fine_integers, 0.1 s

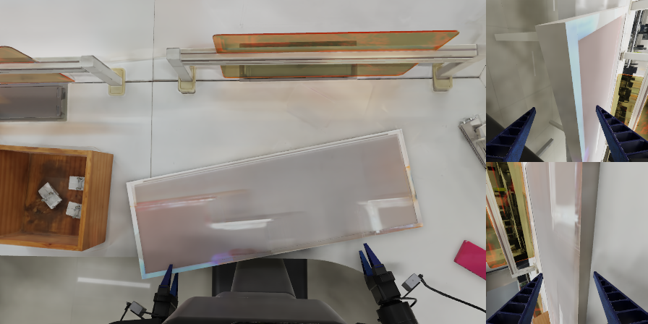R 89 -335 66, 85 18 -50, -49 -10 -86, 71. L -1 273 10, 83 -1 -55, 55 0 83, 85. Camera 304 3 1011, 6 4 -100, 0 -100 -4
8875,-33471,6623,-17136,13895,-7989,7150,-144,27276,996,16254,16196,8613,8463

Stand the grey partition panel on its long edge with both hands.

8877,-33481,6628,-17145,13883,-7982,7214,1554,27441,1079,16219,16164,8675,8632
